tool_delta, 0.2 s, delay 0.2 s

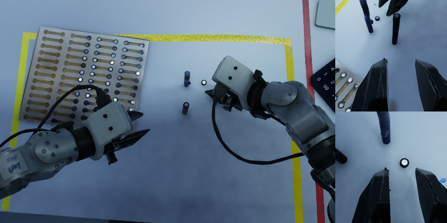R 75 662 177, -64 69 34, 48 2 88, 25. L -62 587 90, 74 57 35, 44 -1 -90, 25. Camera 689, -3 98 19, 100 3 0

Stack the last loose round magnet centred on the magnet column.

R500506502500500499501 L500500500500500500499
